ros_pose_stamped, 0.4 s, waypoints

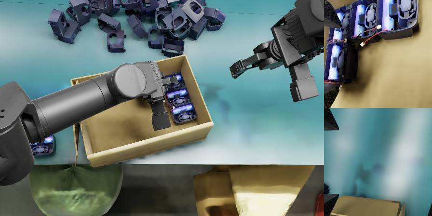R 531 -304 192, 20 5 -98, -28 96 0, 107. L 560 -54 28, 40 -10 -91, -21 96 -19, 99. Camera 144 -7 850, 38 -8 -92, -1 -100 8
right_pose: {position: {x: 0.5312, y: -0.3040, z: 0.1916}, orientation: {x: -0.142, y: 0.985, z: 0.013, w: 0.102}}
right_gripper: {position: 0.1073}
left_pose: {position: {x: 0.5598, y: -0.0543, z: 0.0277}, orientation: {x: -0.123, y: 0.970, z: -0.075, w: 0.197}}
left_gripper: {position: 0.0991}

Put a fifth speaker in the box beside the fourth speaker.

right_pose: {position: {x: 0.5313, y: -0.3039, z: 0.1918}, orientation: {x: -0.141, y: 0.985, z: 0.013, w: 0.102}}
right_gripper: {position: 0.1080}
left_pose: {position: {x: 0.5588, y: -0.0496, z: 0.0285}, orientation: {x: -0.123, y: 0.970, z: -0.075, w: 0.197}}
left_gripper: {position: 0.0997}
